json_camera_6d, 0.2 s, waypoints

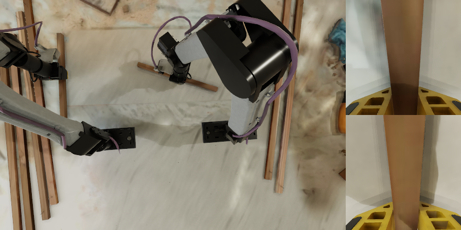R 28 -174 669, -1 5 100, 29 -95 5, 19. L -502 -173 653, -3 5 100, 100 -7 3, 19. Camera 674, 3 -4 -100
{"right": {"position": [0.028, -0.174, 0.669], "rotation": [-0.956, -0.293, 0.009, 0.293, -0.955, 0.048], "gripper": 0.019}, "left": {"position": [-0.502, -0.173, 0.653], "rotation": [-0.067, -0.997, 0.048, 0.997, -0.065, 0.033], "gripper": 0.019}}

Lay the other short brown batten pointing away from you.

{"right": {"position": [0.026, -0.176, 0.669], "rotation": [-0.955, -0.295, -0.012, 0.294, -0.955, 0.045], "gripper": 0.000}, "left": {"position": [-0.502, -0.173, 0.653], "rotation": [-0.065, -0.997, 0.052, 0.998, -0.063, 0.030], "gripper": 0.000}}
